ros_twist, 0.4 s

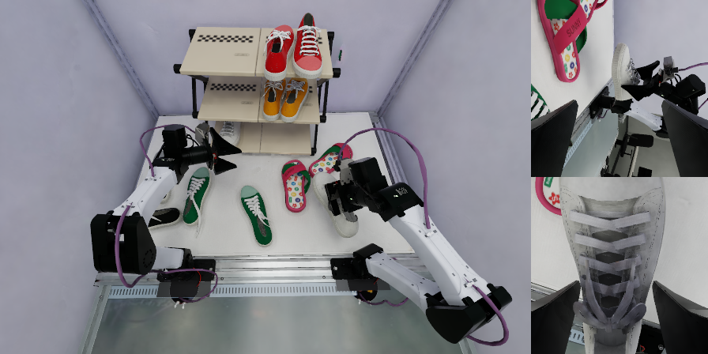R 183 -226 161, 49 20 -85, 34 -94 -3, 76. L 320 124 235, 39 -88 -28, 1 -30 95, 87. Camera -113 16 849, 50 1 -86, -1 -100 -1

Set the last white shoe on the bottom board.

right_twist: {linear: {x: -0.005, y: 0.075, z: 0.011}, angular: {x: -0.02, y: -0.06, z: 0.65}}
right_gripper: {position: 0.036}
left_twist: {linear: {x: -0.035, y: -0.024, z: 0.017}, angular: {x: -0.02, y: -0.02, z: -0.38}}
left_gripper: {position: 0.088}
